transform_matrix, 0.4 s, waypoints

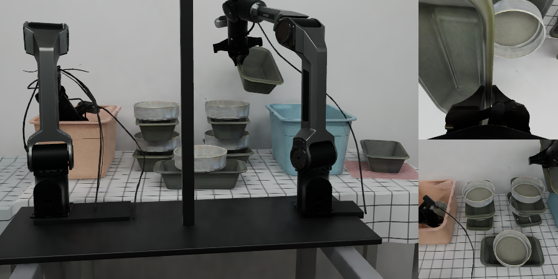R 437 -162 336, 73 -9 -68, -1 99 -14, 9. L 390 286 77, 45 -40 -80, 68 73 3, 9. Camera -1043 -22 414, 98 -3 -22, -3 -100 0
right matrix: -0.681 -0.006 0.732 0.437 -0.106 0.990 -0.090 -0.162 -0.724 -0.139 -0.675 0.336; gripper: 0.009
left matrix: -0.571 0.684 0.454 0.390 0.557 0.729 -0.399 0.286 -0.604 0.025 -0.797 0.077; gripper: 0.009

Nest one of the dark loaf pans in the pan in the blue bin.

right matrix: -0.878 0.051 0.477 0.422 -0.060 0.974 -0.216 -0.289 -0.476 -0.219 -0.852 0.259; gripper: 0.000
left matrix: -0.610 0.658 0.442 0.376 0.516 0.753 -0.408 0.286 -0.602 -0.021 -0.799 0.154; gripper: 0.020
